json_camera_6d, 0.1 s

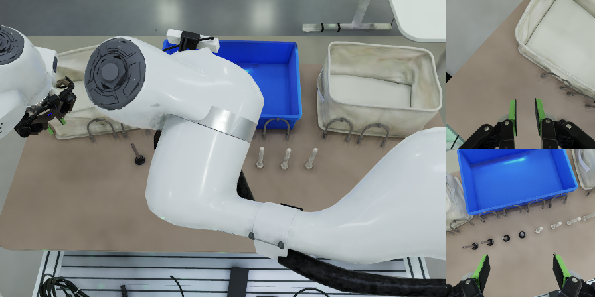R -51 -64 666, 16 -1 99, 96 22 -15, 86. L -388 -58 804, -23 23 94, 72 -61 33, 27. Camera 853, -2 -49 -87
{"right": {"position": [-0.051, -0.064, 0.666], "rotation": [0.220, -0.974, -0.045, 0.963, 0.224, -0.150], "gripper": 0.086}, "left": {"position": [-0.388, -0.058, 0.804], "rotation": [-0.654, -0.756, 0.024, 0.719, -0.612, 0.329], "gripper": 0.027}}

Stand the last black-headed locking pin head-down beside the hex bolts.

{"right": {"position": [-0.052, -0.061, 0.671], "rotation": [0.216, -0.975, -0.044, 0.963, 0.220, -0.156], "gripper": 0.086}, "left": {"position": [-0.388, -0.058, 0.804], "rotation": [-0.655, -0.755, 0.024, 0.719, -0.612, 0.329], "gripper": 0.027}}
